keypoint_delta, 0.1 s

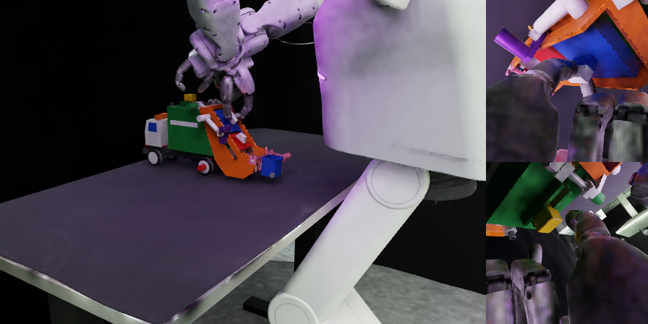R -132 123 1201, -26 86 -44, 85 -1 -53, 44, tips -43 -68 202, -39 -120 200, -18 -75 99, 1 -78 91, 19 -87 80. L -27 188 1120, -30 94 18, 53 1 85, 10, tips -39 86 193, -38 104 193, -17 75 101, 3 76 93, 21 82 84. Camera 338, 0 26 97, 100 0 0

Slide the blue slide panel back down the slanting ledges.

R499503499496500503503500498t500500500i500501500 L500500500494500491505500509t500500500i500500500
